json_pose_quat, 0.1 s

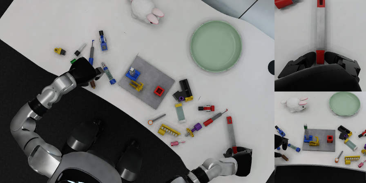R 317 -404 12, 28 21 -94, 63 -78 1, 15, tips -9 64 132, -10 88 130, -47 33 64. L 278 189 80, -9 -15 -98, 86 -51 0, 25, tips 5 65 124, 7 97 131, 44 39 55. Camera 242 -26 1392, 6 4 -100, 50 -87 0
{"right": {"position": [0.317, -0.404, 0.012], "rotation": [0.055, -0.928, -0.328, -0.168], "gripper": 0.015, "thumb": [-0.009, 0.064, 0.132], "index": [-0.010, 0.088, 0.130], "middle": [-0.047, 0.033, 0.064]}, "left": {"position": [0.278, 0.189, 0.080], "rotation": [0.045, 0.867, 0.491, -0.075], "gripper": 0.025, "thumb": [0.005, 0.065, 0.124], "index": [0.007, 0.097, 0.131], "middle": [0.044, 0.039, 0.055]}}

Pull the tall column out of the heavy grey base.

{"right": {"position": [0.315, -0.404, 0.010], "rotation": [0.059, -0.928, -0.328, -0.165], "gripper": 0.000, "thumb": [-0.009, 0.063, 0.132], "index": [-0.010, 0.088, 0.131]}, "left": {"position": [0.278, 0.190, 0.081], "rotation": [0.045, 0.866, 0.492, -0.075], "gripper": 0.030, "thumb": [0.005, 0.066, 0.124], "index": [0.007, 0.096, 0.130]}}
